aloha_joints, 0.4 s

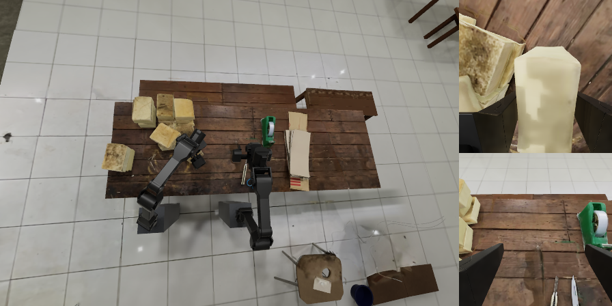R joints 0 69 74 -45 0 0, 350 -254 291, 77 1 -64, 1 -100 0, 86. L joints -34 115 111 -75 -4 22, 357 28 161, 19 -5 -98, -82 -56 -13, 46. Camera 112 -21 1135, 24 -15 -96, -4 -99 15
[-0.599, 2.004, 1.933, -1.306, -0.064, 0.387, 0.53, 0.007, 1.210, 1.300, -0.782, -0.007, 0.002, 1.00]

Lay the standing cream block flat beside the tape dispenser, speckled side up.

[-0.673, 1.951, 1.814, -1.064, -0.105, -0.154, 0.23, 0.007, 1.210, 1.300, -0.782, -0.007, 0.002, 1.00]
